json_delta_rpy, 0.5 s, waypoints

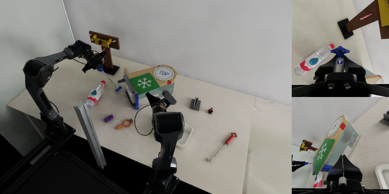R 342 -124 145, 83 38 -41, -2 -72 -70, 0. L 393 269 190, 43 2 -90, 81 -45 38, 17. Camera -352 -370 993, 60 27 -75, 41 -91 0

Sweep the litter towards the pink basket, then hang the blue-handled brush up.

{"right": {"position": {"x": 0.0, "y": 0.2, "z": 0.3}}, "left": {"position": {"x": 73.5, "y": -3.3, "z": 36.6}, "rotation": {"roll": 19.6, "pitch": -3.4, "yaw": -15.2}, "grip": 0.00}}
